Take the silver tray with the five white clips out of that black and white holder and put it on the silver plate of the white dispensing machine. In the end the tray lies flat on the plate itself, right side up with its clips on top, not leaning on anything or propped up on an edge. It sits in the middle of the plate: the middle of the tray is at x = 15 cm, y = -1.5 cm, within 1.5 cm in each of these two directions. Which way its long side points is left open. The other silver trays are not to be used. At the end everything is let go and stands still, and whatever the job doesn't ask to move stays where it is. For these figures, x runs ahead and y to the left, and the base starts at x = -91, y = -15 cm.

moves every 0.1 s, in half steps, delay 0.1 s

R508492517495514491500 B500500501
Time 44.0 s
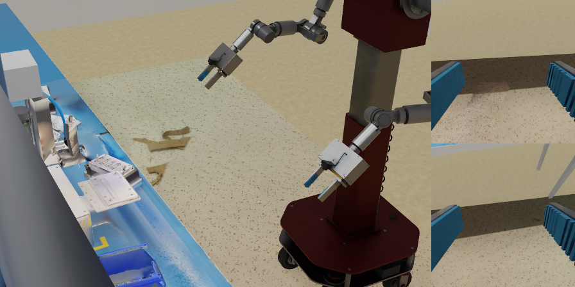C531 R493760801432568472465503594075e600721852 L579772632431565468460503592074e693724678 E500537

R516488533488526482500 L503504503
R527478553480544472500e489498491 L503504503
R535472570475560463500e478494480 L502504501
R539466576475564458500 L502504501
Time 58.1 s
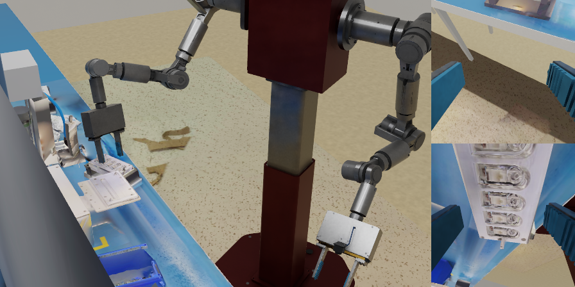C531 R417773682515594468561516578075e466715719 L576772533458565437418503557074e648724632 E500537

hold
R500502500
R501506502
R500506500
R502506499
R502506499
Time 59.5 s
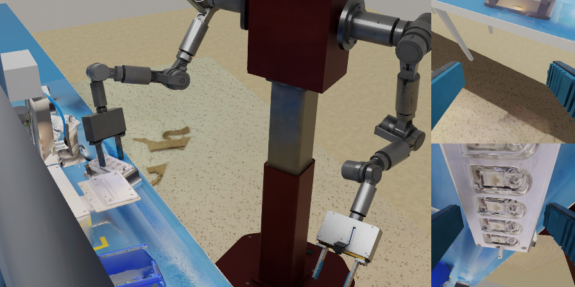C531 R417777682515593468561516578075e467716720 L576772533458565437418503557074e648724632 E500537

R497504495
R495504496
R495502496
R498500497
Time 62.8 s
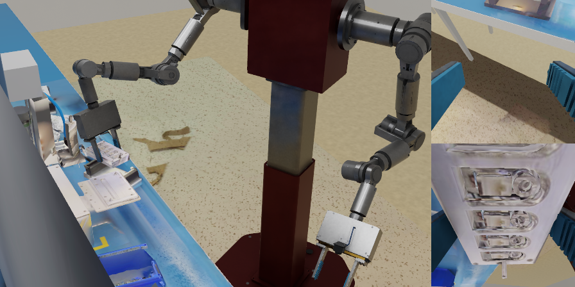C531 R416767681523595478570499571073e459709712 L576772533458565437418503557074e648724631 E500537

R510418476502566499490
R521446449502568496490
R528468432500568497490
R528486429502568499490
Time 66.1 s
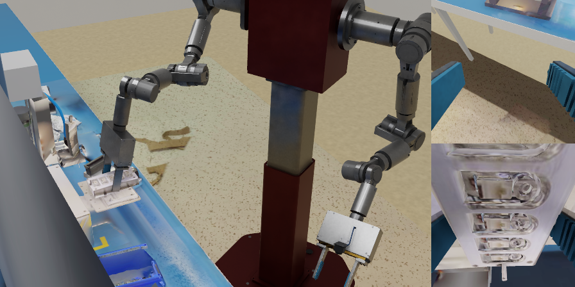C531 R426756620479596482550494413073e475697687 L576772533458565437418503557074e648724632 E500537

R497506500
R498506501
R500500500
R500500500
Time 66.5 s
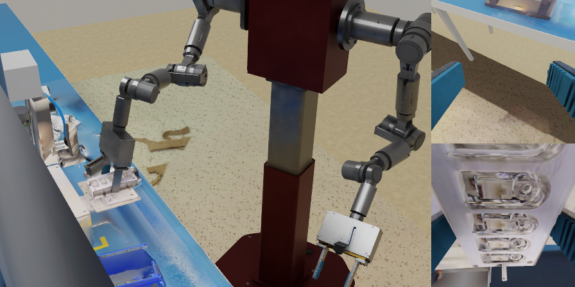C531 R426757620479596481550494413073e474697687 L576772533458565437418503557074e648724632 E500537

hold
hold
R500500500500500500514
hold
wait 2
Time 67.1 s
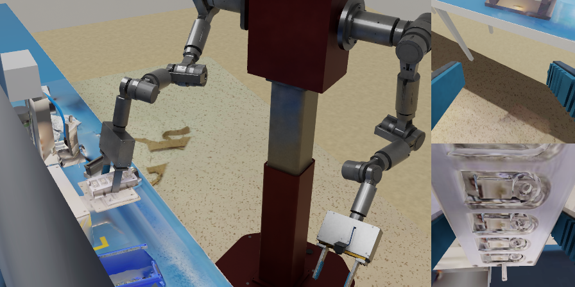C531 R426757620479596481550494413075e474697687 L576772533458565437418503557074e648724632 E500537

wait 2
R501482502
R502466503
R515442511
R529424521
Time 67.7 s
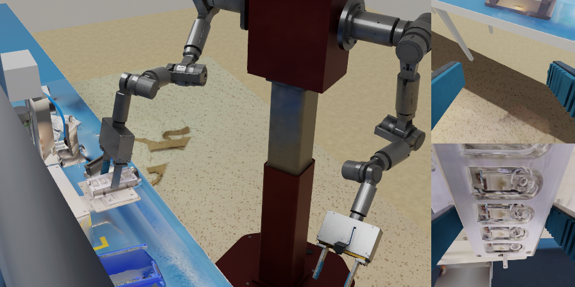C531 R426749622478596482548494413075e474697687 L576772533458565437418503557074e648724632 E500537

R541440527e502510510
R551454531e504516517
R538474527
R526486516
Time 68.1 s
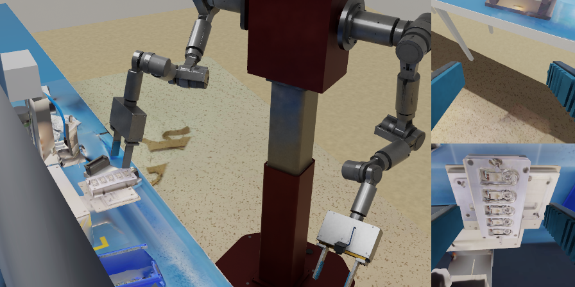C531 R435739626478596481550494413075e475699688 L576772533458565437418503557074e648724632 E500537

R515494507
R504500502e492502506
Re491502504
hold
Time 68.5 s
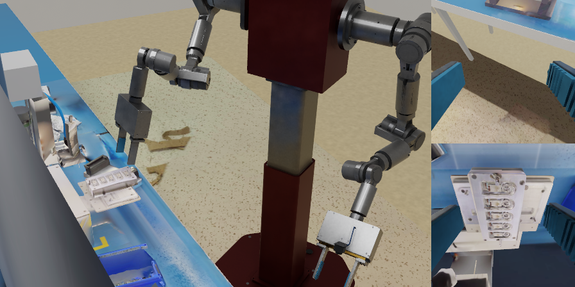C531 R438737628479596481550494414075e476700689 L576772533458565437418503557074e648724632 E500537

hold
hold
hold
hold
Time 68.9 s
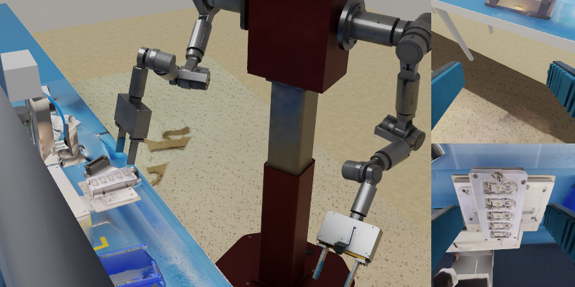C531 R438737628479596481550494413075e476700689 L576772533458565437418503557074e648724632 E500537

hold
hold
hold
hold
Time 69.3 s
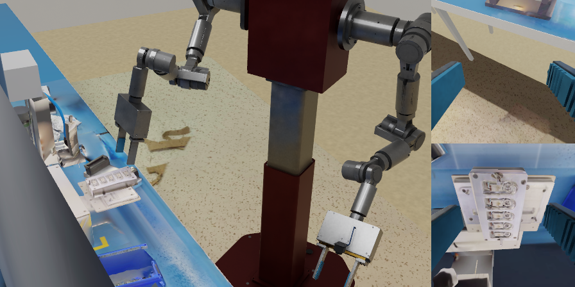C531 R438737628479596481550494413075e476700689 L576772533458565437418503557074e648724632 E500537

hold
hold
hold
hold
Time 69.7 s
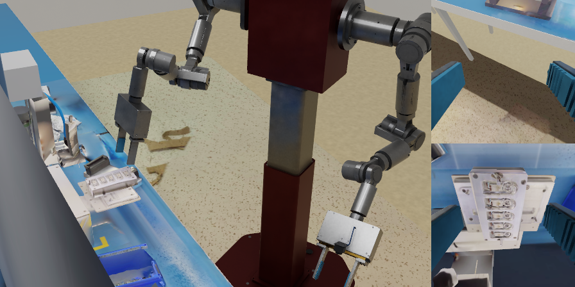C531 R438737628479596481550494413075e476700689 L576772533458565437418503557074e648724632 E500537

hold
hold
hold
hold
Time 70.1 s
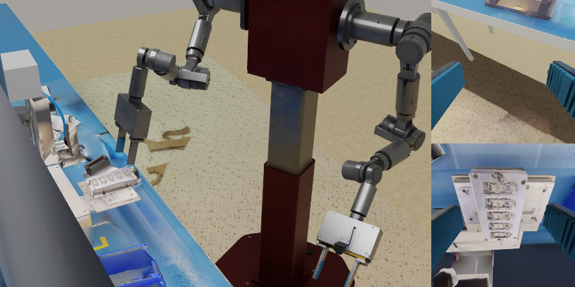C531 R438737628479596481550494413075e476700689 L576772533458565437418503557074e648724632 E500537

done
